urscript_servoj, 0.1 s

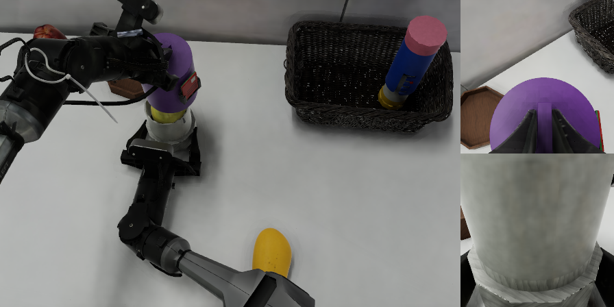R joints 61 178 -148 -93 64 114, 472 129 23, 98 -9 -17, -9 -100 1, 89. L joints -15 103 -93 -15 41 30, 481 120 265, 59 -39 -70, -56 -83 -2, 10. Camera 16 -16 951, 41 3 -91, 7 -100 0
servoj([1.0668, 3.1010, -2.5862, -1.6191, 1.1178, 1.9902]) # right
rq_move(28) # right
servoj([-0.2661, 1.8020, -1.6168, -0.2656, 0.7172, 0.5266]) # left
rq_move(229) # left

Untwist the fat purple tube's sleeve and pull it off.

servoj([1.0640, 3.0933, -2.5777, -1.6329, 1.1205, 2.0094]) # right
rq_move(51) # right
servoj([-0.2611, 1.8000, -1.6143, -0.2643, 0.7189, 0.5251]) # left
rq_move(255) # left
